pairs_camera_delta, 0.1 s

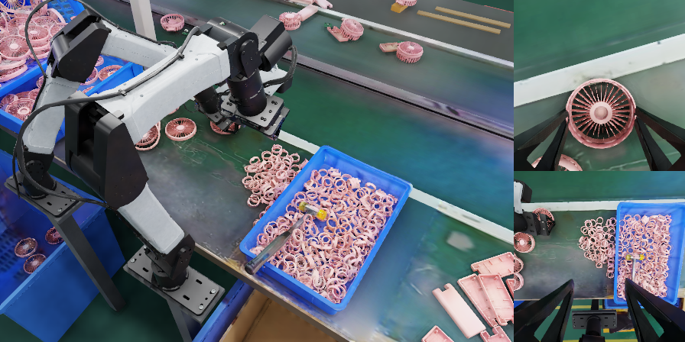R 6 -88 793, 17 41 90, 84 42 -35, 71. L -94 -143 1136, 29 40 87, 67 56 -49, 88. Camera 775, 0 -66 -75

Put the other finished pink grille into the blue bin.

R: position x=+4 y=+15 z=+41 rotation rx=-2.2 ry=-0.5 rz=+1.1 grip=-1 | L: position x=-3 y=-23 z=-23 rotation rx=+0.0 ry=-0.1 rz=+0.1 grip=-12
